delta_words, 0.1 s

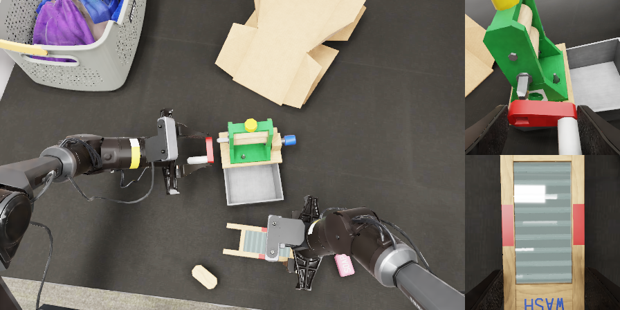R 112 794 122, -26 96 4, 16 0 99, 60. L -57 752 303, 88 43 21, 9 27 -96, 50. Camera 854, 0 93 36, 100 0 0

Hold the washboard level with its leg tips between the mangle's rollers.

R left 4 up 29 away 2 tipnear 2 cw 19 tipright 2 close 11 L right 2 down 3 away 4 ccw 1 close 11
